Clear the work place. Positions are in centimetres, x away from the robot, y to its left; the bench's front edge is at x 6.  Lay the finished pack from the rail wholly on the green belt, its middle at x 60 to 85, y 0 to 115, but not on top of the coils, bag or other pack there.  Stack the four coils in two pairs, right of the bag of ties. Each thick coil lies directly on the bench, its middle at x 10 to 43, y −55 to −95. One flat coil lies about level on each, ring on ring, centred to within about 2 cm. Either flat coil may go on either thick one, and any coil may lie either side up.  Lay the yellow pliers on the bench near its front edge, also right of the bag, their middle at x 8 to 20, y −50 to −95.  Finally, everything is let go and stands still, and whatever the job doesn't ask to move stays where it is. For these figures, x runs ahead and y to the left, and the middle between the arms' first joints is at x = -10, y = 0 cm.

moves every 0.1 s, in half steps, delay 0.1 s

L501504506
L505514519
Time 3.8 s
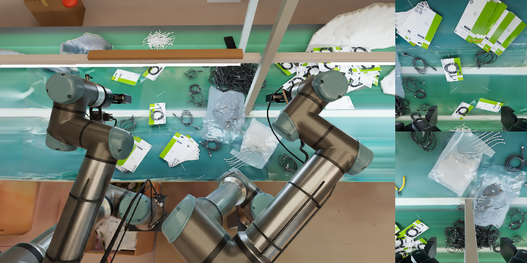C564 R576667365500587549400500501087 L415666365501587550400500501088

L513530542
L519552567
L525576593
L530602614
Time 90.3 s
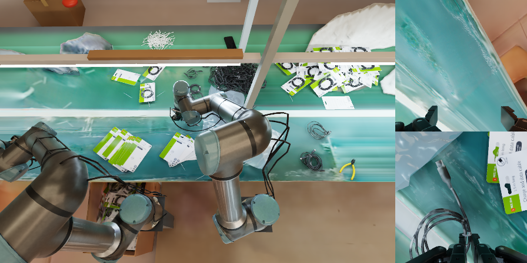C564 R470760401492599509428500430012 L283716333460587529441500419088

R500446500
R500446500
R500458500
R499468502
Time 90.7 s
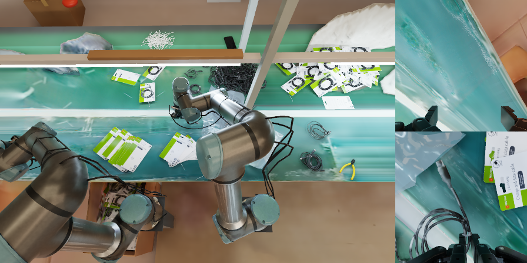C564 R470754401492599509428500430012 L283716333460587529441500419088

R499480502
R499488502
R500492500
R500494500
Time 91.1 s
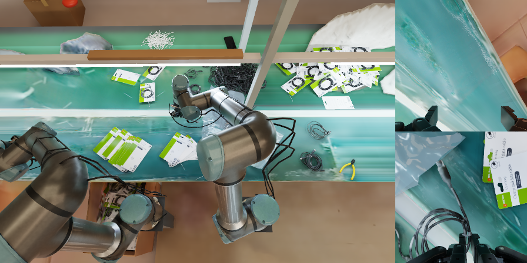C564 R469752401492599509428500430012 L283716333460587529441500419088

R500494500
R500496500
hold
hold
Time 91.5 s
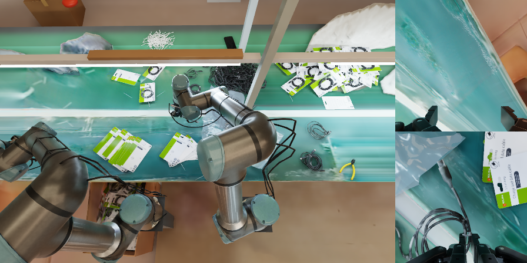C564 R469751401492599509428500430010 L283716333460587529441500419088

R500500500500500500489
R500502500498500500489
R500502500498500500489
R517490502498502500490
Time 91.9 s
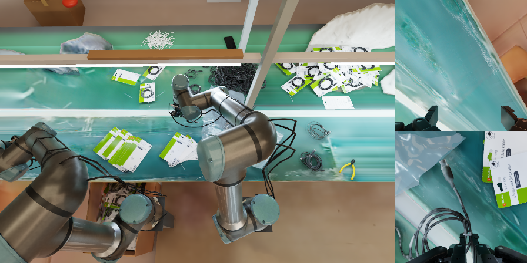C564 R469751401491599509428500430010 L283716333460587529441500419088

R563462505498510499490
R632420502497524497490
R710374489497538495490
R686390487497534497490
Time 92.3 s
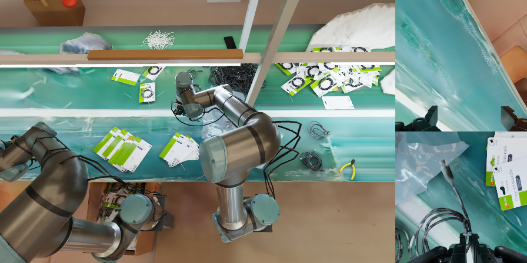C564 R479745402492599508425500434010 L283716333460587529441500419088

R732368463497544495490
R675402465497532497490
R718382432495544495490
R748370393495552495490
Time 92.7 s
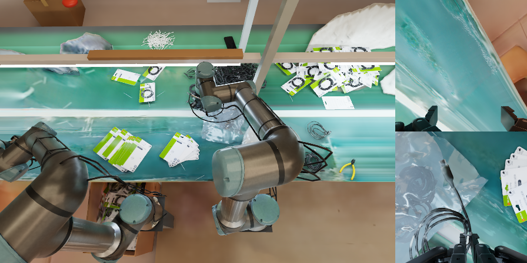C564 R504730399495600508415500447010 L283716333460587529441500419088

R703396404495544495490
R715392370495550495490
R703402347493552496490
R656426373495542497490
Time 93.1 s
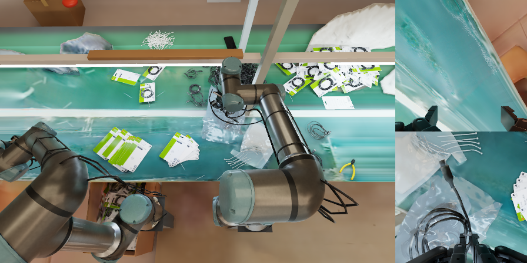C564 R531716386499600506406501466010 L283716333460587529441500419088

R643436362493544498490
R616450368496540499490
R590464389496532499490
R560476419496522499490
